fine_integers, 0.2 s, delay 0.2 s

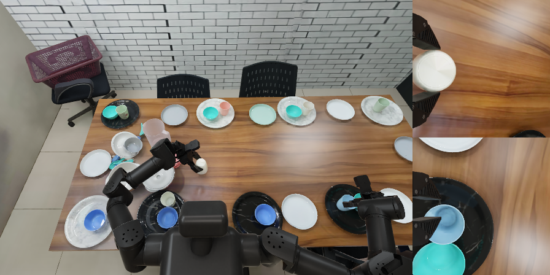R 234 -744 131, 27 -6 -96, 13 -99 10, 27. L 489 21 96, 6 -50 -86, -99 -14 0, 66. Camera -89 -24 1273, 55 0 -84, -1 -100 -1
23447,-74409,13120,30258,2212,4121,2684,48885,2076,9584,20660,-17973,5532,6634

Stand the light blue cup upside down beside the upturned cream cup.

23447,-74409,13120,30258,2215,4127,2808,49014,2381,9584,20719,-17997,5516,4506
